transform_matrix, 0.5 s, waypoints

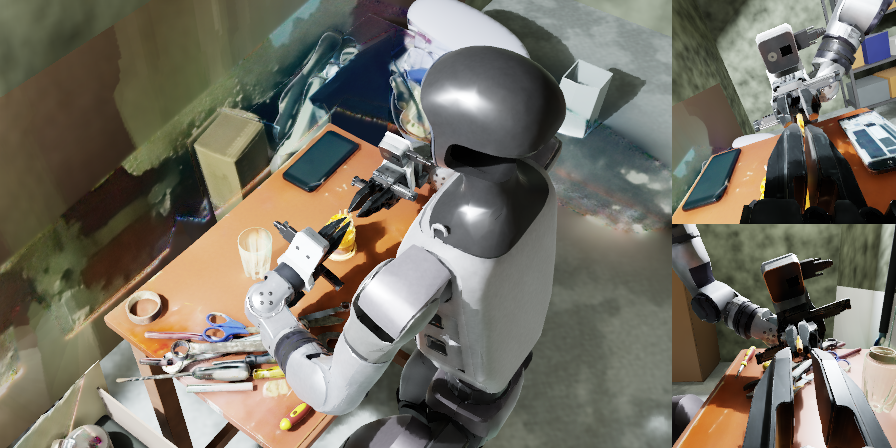R 211 -68 128, -1 99 17, 100 1 -1, 12. L 213 -36 124, -8 -99 14, -94 3 -34, 2. Camera -278 606 1049, 41 -52 -75, -79 -61 -1
right matrix: 0.015 1.000 -0.008 0.211 -0.169 0.010 0.986 -0.068 0.986 -0.013 0.169 0.128; gripper: 0.012
left matrix: -0.330 -0.940 -0.079 0.213 0.154 0.029 -0.988 -0.036 0.931 -0.339 0.136 0.124; gripper: 0.002

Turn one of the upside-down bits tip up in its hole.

right matrix: 0.013 1.000 -0.013 0.211 -0.167 0.015 0.986 -0.061 0.986 -0.011 0.167 0.129; gripper: 0.011
left matrix: -0.330 -0.941 -0.080 0.213 0.154 0.031 -0.988 -0.036 0.932 -0.338 0.134 0.125; gripper: 0.000
